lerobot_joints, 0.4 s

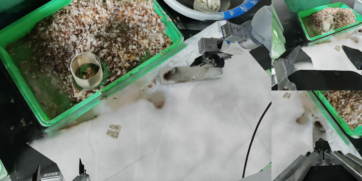R joints -40 55 -2 53 -6 5 -63, 468 -247 83, 13 56 -82, 98 -22 0, 0. L joints 115 -74 -30 -123 -10 16 1, 291 205 232, 79 -15 -60, -17 -99 2, 101. Camera 115 65 1218, 28 -10 -95, -33 -94 0
{"right_j1.pos": -39.7, "right_j2.pos": 54.6, "right_j3.pos": -2.3, "right_j4.pos": 53.1, "right_j5.pos": -5.9, "right_j6.pos": 4.8, "right_j7.pos": -62.8, "right_grip.pos": 0, "left_j1.pos": 115.2, "left_j2.pos": -73.7, "left_j3.pos": -30.1, "left_j4.pos": -123.3, "left_j5.pos": -10.5, "left_j6.pos": 15.9, "left_j7.pos": 0.6, "left_grip.pos": 100}

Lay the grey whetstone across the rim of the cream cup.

{"right_j1.pos": -40.1, "right_j2.pos": 53.2, "right_j3.pos": -1.7, "right_j4.pos": 51.2, "right_j5.pos": -5.1, "right_j6.pos": 7.9, "right_j7.pos": -63.2, "right_grip.pos": 43, "left_j1.pos": 115.2, "left_j2.pos": -73.7, "left_j3.pos": -30.1, "left_j4.pos": -123.3, "left_j5.pos": -10.5, "left_j6.pos": 15.9, "left_j7.pos": 0.6, "left_grip.pos": 100}
